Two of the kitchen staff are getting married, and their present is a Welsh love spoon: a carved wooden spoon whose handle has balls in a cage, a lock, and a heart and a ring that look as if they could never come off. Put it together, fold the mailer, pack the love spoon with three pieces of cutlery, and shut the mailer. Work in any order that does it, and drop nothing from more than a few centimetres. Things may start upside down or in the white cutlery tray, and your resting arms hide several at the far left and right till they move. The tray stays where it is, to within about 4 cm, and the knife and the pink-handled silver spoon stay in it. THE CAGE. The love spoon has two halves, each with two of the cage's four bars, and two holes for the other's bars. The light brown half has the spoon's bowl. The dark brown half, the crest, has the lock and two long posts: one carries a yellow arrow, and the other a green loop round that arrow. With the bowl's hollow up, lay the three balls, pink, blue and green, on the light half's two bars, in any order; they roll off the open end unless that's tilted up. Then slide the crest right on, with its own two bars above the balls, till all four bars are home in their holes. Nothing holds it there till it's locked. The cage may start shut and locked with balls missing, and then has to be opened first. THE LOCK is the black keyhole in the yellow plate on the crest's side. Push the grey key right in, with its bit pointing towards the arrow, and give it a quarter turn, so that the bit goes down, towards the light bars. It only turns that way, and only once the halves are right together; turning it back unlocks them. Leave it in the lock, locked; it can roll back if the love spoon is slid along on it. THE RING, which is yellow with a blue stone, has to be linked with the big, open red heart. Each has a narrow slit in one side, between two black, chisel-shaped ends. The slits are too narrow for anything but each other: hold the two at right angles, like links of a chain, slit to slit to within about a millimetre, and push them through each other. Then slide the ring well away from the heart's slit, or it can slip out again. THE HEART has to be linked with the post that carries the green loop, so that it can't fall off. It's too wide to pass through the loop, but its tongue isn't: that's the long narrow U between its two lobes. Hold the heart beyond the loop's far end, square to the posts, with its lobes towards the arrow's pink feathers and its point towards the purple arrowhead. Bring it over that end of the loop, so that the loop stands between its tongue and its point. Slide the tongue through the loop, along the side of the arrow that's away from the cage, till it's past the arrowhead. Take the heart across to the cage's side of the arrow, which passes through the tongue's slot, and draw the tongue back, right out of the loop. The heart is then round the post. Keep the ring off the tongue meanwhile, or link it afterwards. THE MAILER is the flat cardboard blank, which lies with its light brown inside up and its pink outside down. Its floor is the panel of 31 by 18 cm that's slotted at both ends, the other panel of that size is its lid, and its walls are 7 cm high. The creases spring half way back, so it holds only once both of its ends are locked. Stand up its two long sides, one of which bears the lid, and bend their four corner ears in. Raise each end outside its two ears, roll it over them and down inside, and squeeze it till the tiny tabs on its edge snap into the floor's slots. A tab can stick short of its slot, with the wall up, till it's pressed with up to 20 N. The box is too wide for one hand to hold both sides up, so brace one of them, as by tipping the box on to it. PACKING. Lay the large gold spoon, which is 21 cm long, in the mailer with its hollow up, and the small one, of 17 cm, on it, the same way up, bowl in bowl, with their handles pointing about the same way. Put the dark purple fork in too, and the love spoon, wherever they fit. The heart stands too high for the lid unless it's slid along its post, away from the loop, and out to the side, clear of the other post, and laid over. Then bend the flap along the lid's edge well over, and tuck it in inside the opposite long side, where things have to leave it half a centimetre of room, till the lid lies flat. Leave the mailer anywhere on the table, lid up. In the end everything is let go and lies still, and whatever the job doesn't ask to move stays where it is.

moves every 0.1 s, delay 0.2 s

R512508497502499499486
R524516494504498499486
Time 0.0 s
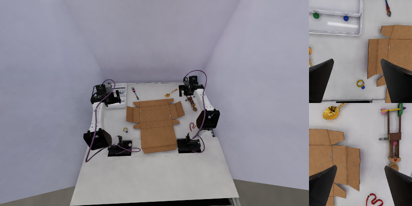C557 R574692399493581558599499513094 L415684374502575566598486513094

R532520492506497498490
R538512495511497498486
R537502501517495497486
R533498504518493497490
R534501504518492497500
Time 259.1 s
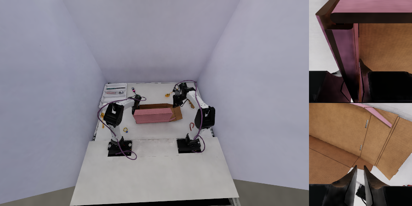C557 R547706373459590514589537524012 L457739361500600504600500506008

R517489541509507497500 L494499485491503502492
R517489540512505497500 L495499487492502501492
R516490538512504497496 L495499489494502501492
R516489538512503498500 L495499489494501501492
R516490540511504498500 L496499490494501501492
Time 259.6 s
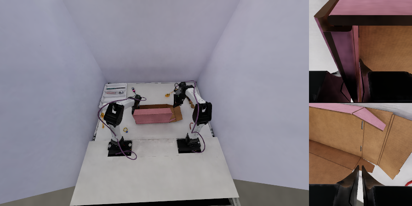C557 R548709374460592505592539508003 L457739359500600501600500505008

R517493540510504498500 L496500489494501501492
R516491537513502497500 L496500489494501501492
R516489535516500497500 L496500490495501501492
R515486534519498497500 L496500489495501501492
R516485535520497497500 L496500490495500501492
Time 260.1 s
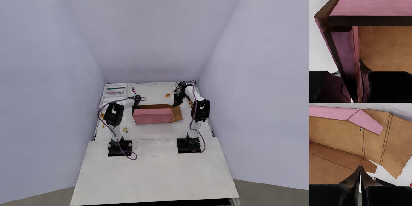C557 R548711376459591498591540496000 L456739359500600501600500504008

R516486536521497496500 L496500490495500501492
R516486536521496496500 L496500490495500501492
R516486537521496496500 L496500490495500501492
R517486537521496496500 L496500490495500501492
R517486537522496496500 L496500490495500501492
R516488537521496496500 L497500490495500501492
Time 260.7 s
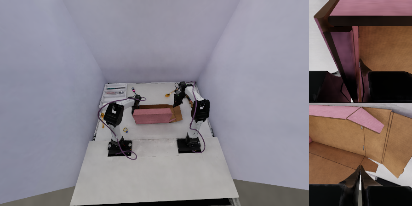C557 R548711376459591497591541494000 L456739359500600501600500504008

R516488536521496496500 L497500492496500501492
R517488537521496496500 L498500494497500501492
R517488536521496496500 L499500495
R516488537521496496500 L499501497
R517488536521496496500 L499501498
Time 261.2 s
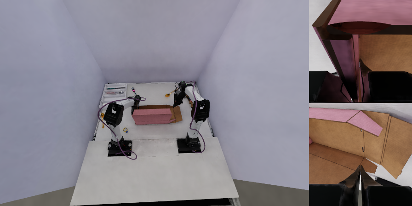C557 R548710376459591497591541495000 L456738358500600497600500504008

R517488537521496496500 L499501498
R517488536521496496500
R516488536521496496500
R516488536521496496500
R517488536521496496500
R517488536521496496500
R517488536521496496500
R516488536521496496500
R516488536521496496500
R515489534520496496500
R514490531519495496500
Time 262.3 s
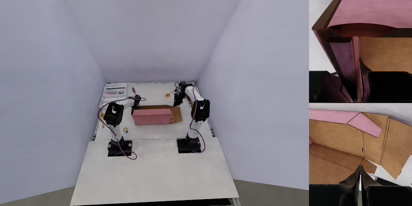C557 R548710376459591498591541494000 L456738357500600497600501504008

R513491531519495496500
R513491530519495496500
R513491530519495496500
R513491530519495496500
R513491530519495496500
R513491530519495496500
R512491529518496496500
R509491524515496496500
R505492517512497497500
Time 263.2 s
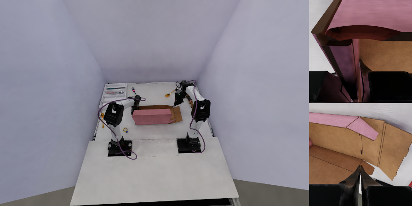C557 R550710379459591502591541497000 L456738357499600496600501504008

R502494512509498498500
R502494510508498499500
R501494510507499499500
R501494509507499499500
R501494509507499499500
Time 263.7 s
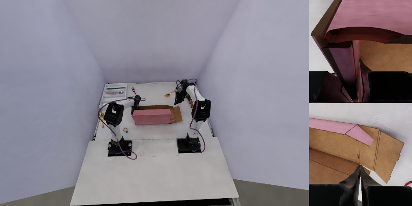C557 R551709382461592507592539501000 L456738357499600496600501504008

R501494509507499499500
R501494509507499499500
R501494509507499499500
R501494509507499499500
R501494508506499499500
R500495506505499499500
R500497503
R500499502
hold
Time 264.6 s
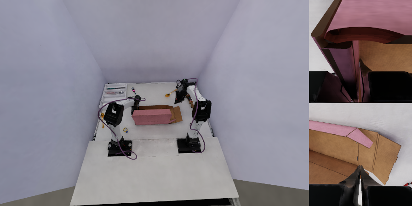C557 R552708384462592511592538503000 L456738357499600496600501504008

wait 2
R495493510500500500500
R492487520499501499500 L499500500
R491503522
R492532514493501499500
R492561500487501499500
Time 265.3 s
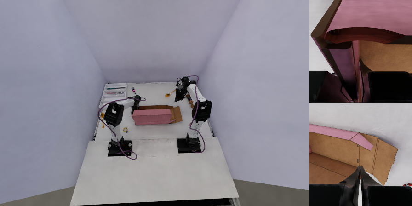C557 R551702390462590519592538507000 L456738357499600496600501504008

R493557498488501499500
R493557498491501499500
R493555498494501500500
R492559496495501500500
R489550481495501500500
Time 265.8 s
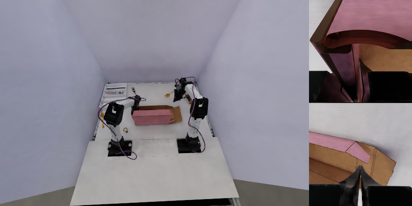C557 R550713393463592515593537505000 L455739356499600496600501504008

R485537469495501500500
R485523469496501500500
R477506472
R470498476
R472501477
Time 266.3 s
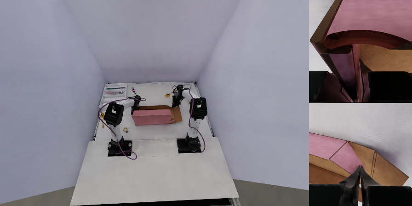C557 R548727384464593509593536503000 L455739356499600496600501504008

R490501472497502501500
R511499470496503501500
R524499462496503500500
R529497458496503500500
R522499464496501500500
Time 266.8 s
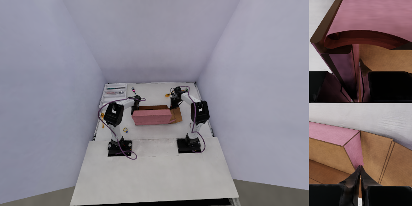C557 R543724376463592513593536505000 L455739356499600496600501504008

R519503460495500500500
R518507455494499501500
R516510457493499501500
R513509455494499501500
R509510454494498502500
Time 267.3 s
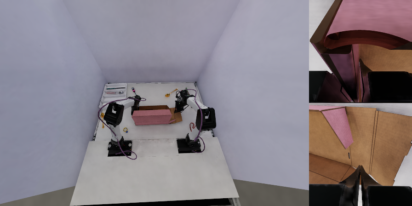C557 R553722365464592516593535503000 L455739356499600496600501504008

R506512456493498502500
R492512462494499502500
R477512469494499503500
R467514486493500503500
R463513506494501502500
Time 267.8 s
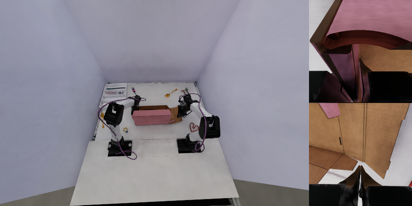C557 R556722353465592516594535504000 L455739356499600496600501504008

R472511516495503502500
R470507522495503503500 L504499502
R469503523495503502500 L504499501
R487493522496503502500 L504499501
R506487519496503501500 L504499502
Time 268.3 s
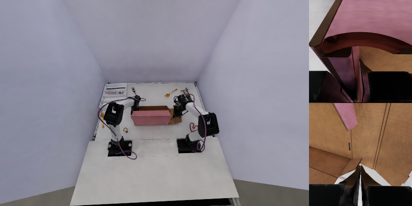C557 R546724355464592513593535506000 L454739356498600495600502502008

R518489509495503501500 L504499501
R530496500491501502514 L504499502
R535505493489498504511 L504499502
R535508491488496506510 L504499502
R537512491487495508514 L504499502
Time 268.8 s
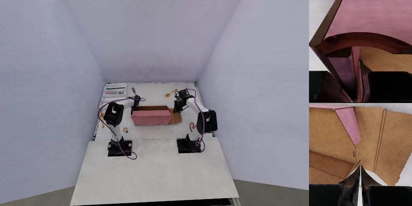C557 R550718364464591518593536503007 L454739356498600495600502503008

R535513491487493510514 L504499502
R536513490487492511510 L503499502
R535517489489493515508 L503499502
R529517488491493517507 L502499502
R521517487492494518506 L502500502
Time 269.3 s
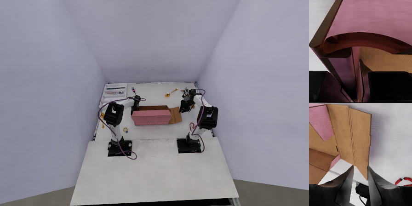C557 R568720367459591511591541501026 L455739356499600495600502504008

R509512488494495516500 L502499502
R497514490495496515500 L501500502
R490515491496497514500 L501500502
R487518491495498514500 L501499502
R488520491495500513500 L501499502
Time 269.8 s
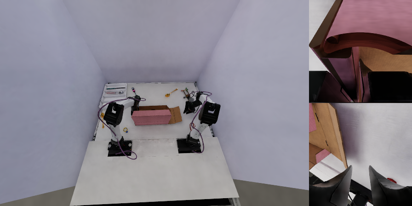C557 R578725366450586507586550503033 L455739356499600495600501504008

R489519490495500512500 L501500502
R489519490495501511500 L501500502
R489518490495501511500 L502500502
R489519490494501511500 L501499502
R489518489494501511500 L501499502
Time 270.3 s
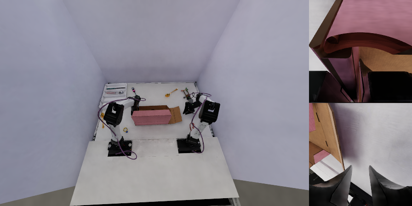C557 R578729366444583507583555506033 L455739356499600495600501504008

R489515489494501510500 L501499502
R489511489494501509500 L501499502
R489509489493501508500 L501500502
R489508489493501508500 L501500502
R490508488493501508500 L501500502
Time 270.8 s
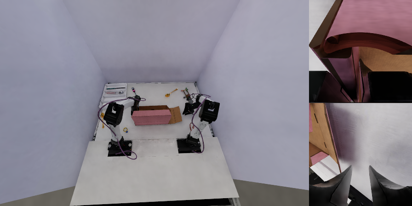C557 R578732367442581507581558506033 L455739356499600495600501504008

R490508488493501508500 L501499502
R490508488493501508500 L501499502
R489508488493502508500 L500500503
R489508488493502508500 L500500502
R491507489493501507500 L500499502
R492505492494501506500 L501499502
R493504492495501505500 L501500502
R493504493495501505500 L500499502
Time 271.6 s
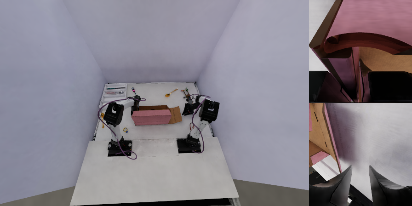C557 R577733366440580506580560505033 L455739356499600495600501504008

R494503493495501505500 L500499503
R494503493495501505500 L500500502
R494503493495501505500 L501500502
R494503493495501505500 L501500502
R494503493495501505500 L500500502
R494503493496501504500 L500499503
R495500494497501503500 L500500503
R496499495 L501500502
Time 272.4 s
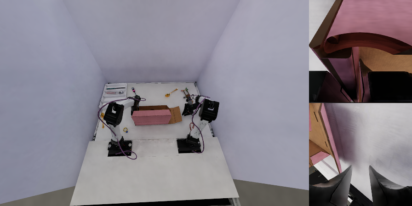C557 R576734365438579505579562503033 L455739356499600495600501504008

R497499495 L501499502
R497499495 L501500502
R498499495 L500500502
R498499495 L500500503
R484496494498500501511 L500500502
R470492493498499502511 L500499502
